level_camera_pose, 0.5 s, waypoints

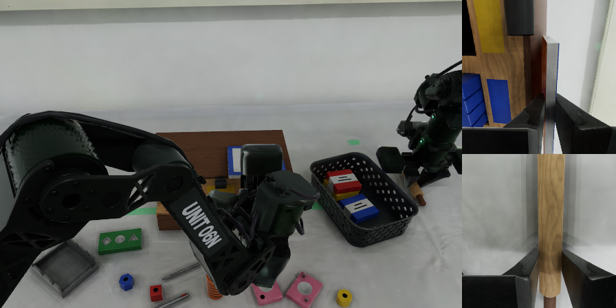R 389 547 582, 0 99 10, 100 0 0, 20. L 45 428 481, -2 15 99, 0 -99 15, 8. Camera 561, 0 62 78, 100 0 0
R597637395500599510600500500020 L511607370498515599500401515008

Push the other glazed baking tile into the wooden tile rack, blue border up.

R597637395500599510600500500009 L511607370498515599500401515000
